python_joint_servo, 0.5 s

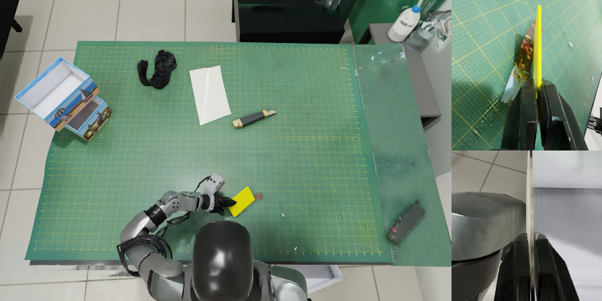R joints 48 3 -23 19 -9 -48 48, -31 -195 -65, 67 25 -70, 34 -94 0, 2. L joints -52 50 -49 -6 -101 45 1, 238 -23 47, 10 -83 -54, -53 -51 68, 3. Camera 37 12 1027, 37 -1 -93, 0 -100 1
right.servo_j([0.838, 0.047, -0.399, 0.331, -0.151, -0.833, 0.842])
right.gripper.move(0.002)
left.servo_j([-0.909, 0.868, -0.862, -0.104, -1.770, 0.783, 0.014])
left.gripper.move(0.003)

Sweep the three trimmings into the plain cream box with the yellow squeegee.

right.servo_j([0.852, 0.051, -0.392, 0.332, -0.141, -0.838, 0.836])
right.gripper.move(0.000)
left.servo_j([-0.886, 0.839, -0.735, -0.060, -1.771, 0.876, -0.016])
left.gripper.move(0.000)
